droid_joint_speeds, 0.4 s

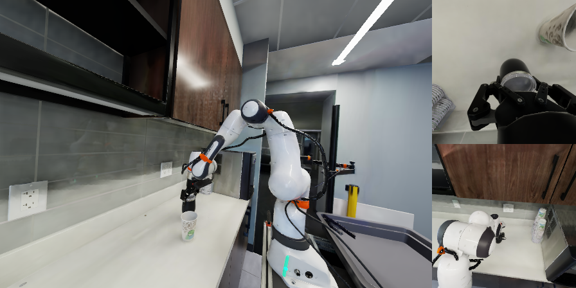R joints -24 16 13 -134 -12 158 9, 541 -96 105, 13 -4 -99, 19 98 -1, 83. Camera 106 576 505, 38 -92 -1, -92 -38 8

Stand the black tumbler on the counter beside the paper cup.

[-0.05, -0.20, 0.00, -0.31, 0.13, 0.11, -0.09, 0.24]
